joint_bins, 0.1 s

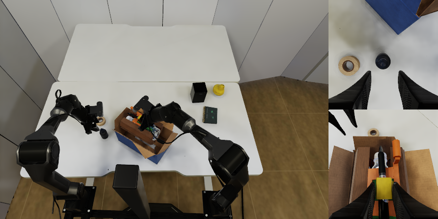R joints 43 100 -82 15 42 -23, 303 44 223, 30 54 -79, 86 -51 -2, 22. L joints 4 92 -63 -17 63 87, 306 273 130, 7 -26 -96, -97 -26 0, 38. Camera -144 -48 997, 54 0 -84, 4 -100 3

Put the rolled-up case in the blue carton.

128 131 134 131 119 124 0 128 128 128 128 128 128 99
